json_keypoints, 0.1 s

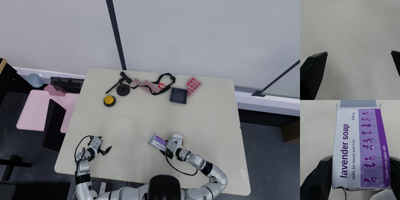R 257 -15 84, 36 73 -58, 89 -46 -2, 58. L 253 323 97, 62 -46 -64, -58 -81 1, 81. Camera 71 57 1116, 42 2 -91, 6 -100 0
{"right": {"points": [213.4, -101.7, 153.7, 222.5, 3.4, 84.7, 291.5, -32.5, 82.9]}, "left": {"points": [178.8, 378.1, 173.3, 224.1, 282.5, 97.7, 282.7, 364.1, 96.2]}}

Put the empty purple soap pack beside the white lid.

{"right": {"points": [216.9, -78.4, 152.4, 240.7, 16.8, 80.9, 274.2, 0.9, 80.3]}, "left": {"points": [178.6, 378.2, 173.2, 223.6, 282.2, 97.6, 282.7, 364.5, 96.1]}}
